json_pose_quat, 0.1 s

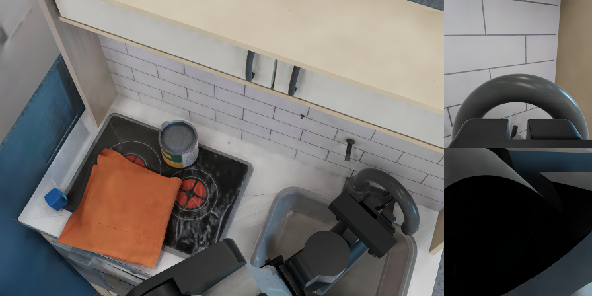R 493 -331 46, 90 -43 5, -43 -90 -3, 0. Camera 116 -203 845, 40 17 -90, 38 -92 0
{"arm": {"position": [0.493, -0.331, 0.046], "rotation": [0.151, 0.668, -0.164, 0.710], "gripper": 0.000}}

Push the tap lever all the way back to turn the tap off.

{"arm": {"position": [0.496, -0.328, 0.049], "rotation": [0.151, 0.668, -0.158, 0.711]}}
